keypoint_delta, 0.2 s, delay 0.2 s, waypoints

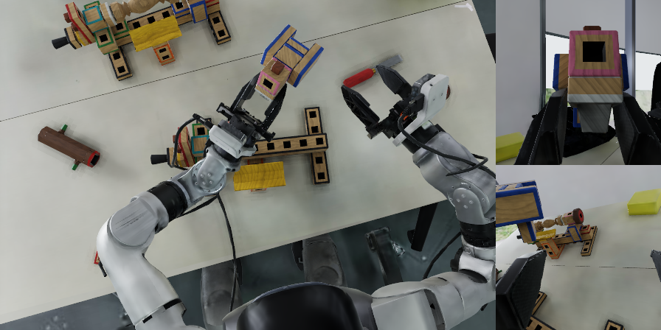R 179 605 235, -60 13 79, 77 34 54, 77. L 35 572 217, 52 -48 70, 81 1 -59, 31. Camera 834, 0 99 17, 100 0 0

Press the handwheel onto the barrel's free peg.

R520522498554537555570530498 L501500499474501520524502483
